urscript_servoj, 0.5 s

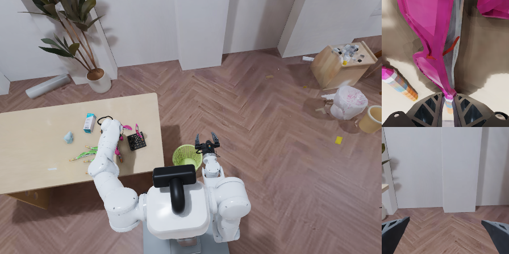R joints -109 -91 88 -101 0 0 0, 478 -179 75, 99 3 -13, 2 -100 -4, 85. L joints 35 -58 -29 -35 64 -8 -52, 601 468 13, 37 45 -81, -87 47 -14, 10. Camera -193 -44 1326, 51 -3 -86, -10 -99 -2
servoj([-1.9106, -1.5919, 1.5335, -1.7571, -0.0003, -0.0072, -0.0046]) # right
rq_move(0) # right
servoj([0.6037, -1.0210, -0.5061, -0.6086, 1.1233, -0.1327, -0.9026]) # left
rq_move(225) # left

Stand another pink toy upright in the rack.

servoj([0.6426, -0.8815, -0.6365, -0.8360, 0.9341, -0.1537, -1.0253]) # left
rq_move(255) # left
